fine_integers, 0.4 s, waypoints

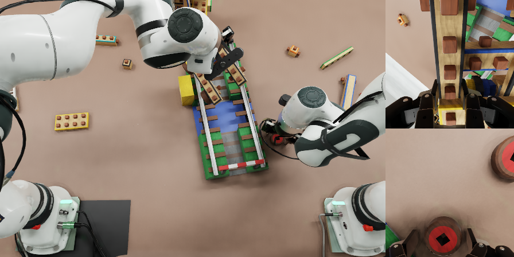R 251 -290 12, 0 0 -100, -45 -89 0, 74. L 465 -54 278, 46 -27 -84, -41 78 -47, 32. Camera -93 19 1035, 35 1 -94, 0 -100 -1
25079,-29003,1195,-30558,7289,-64,7360,46542,-5418,27786,-7411,25906,-5641,3171

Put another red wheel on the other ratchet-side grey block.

25014,-29196,1494,-30629,7269,-185,1145,46543,-5396,27769,-7413,25907,-5634,42
